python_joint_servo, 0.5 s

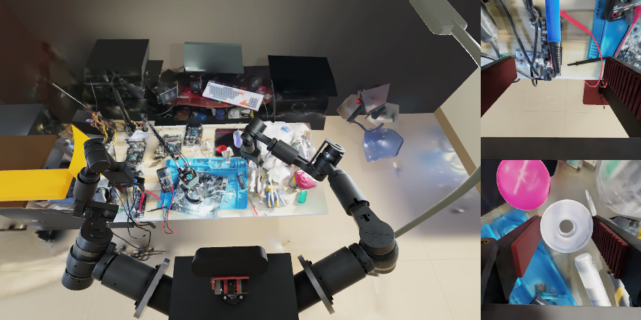R joints -18 80 46 -54 43 95 82, 575 -101 30, 22 -12 -97, -50 -86 -1, 52. L joints 44 62 -93 -113 -65 142 -62, 370 470 168, 0 1 -100, 2 -100 -1, 86. Camera -108 -28 1204, 52 0 -86, -2 -100 -1
right.servo_j([-0.317, 1.394, 0.810, -0.934, 0.753, 1.651, 1.439])
right.gripper.move(0.052)
left.servo_j([0.776, 1.078, -1.617, -1.967, -1.140, 2.487, -1.075])
left.gripper.move(0.086)

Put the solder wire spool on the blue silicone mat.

right.servo_j([-0.287, 1.368, 0.820, -0.966, 0.778, 1.698, 1.442])
right.gripper.move(0.011)
